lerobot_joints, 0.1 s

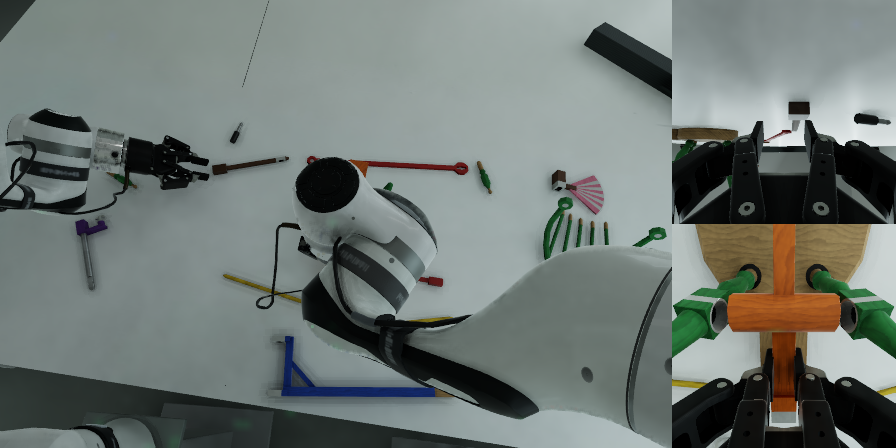R joints 37 11 12 -120 -15 135 65, 393 36 92, 13 -2 -99, -7 -100 1, 17. L joints 10 26 3 -117 -72 114 -41, 599 385 37, 26 -81 -53, 95 31 -1, 42. Camera 140 8 756, 45 5 -89, 14 -99 1
{"right_j1.pos": 37.4, "right_j2.pos": 10.9, "right_j3.pos": 12.1, "right_j4.pos": -120.4, "right_j5.pos": -14.6, "right_j6.pos": 135.2, "right_j7.pos": 64.8, "right_grip.pos": 19, "left_j1.pos": 10.2, "left_j2.pos": 26.1, "left_j3.pos": 2.8, "left_j4.pos": -117.0, "left_j5.pos": -71.7, "left_j6.pos": 114.2, "left_j7.pos": -41.5, "left_grip.pos": 47}

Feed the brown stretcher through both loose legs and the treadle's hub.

{"right_j1.pos": 37.4, "right_j2.pos": 10.9, "right_j3.pos": 12.1, "right_j4.pos": -120.5, "right_j5.pos": -14.6, "right_j6.pos": 135.2, "right_j7.pos": 64.8, "right_grip.pos": 0, "left_j1.pos": 10.8, "left_j2.pos": 27.2, "left_j3.pos": 2.3, "left_j4.pos": -115.3, "left_j5.pos": -74.6, "left_j6.pos": 113.6, "left_j7.pos": -40.5, "left_grip.pos": 48}
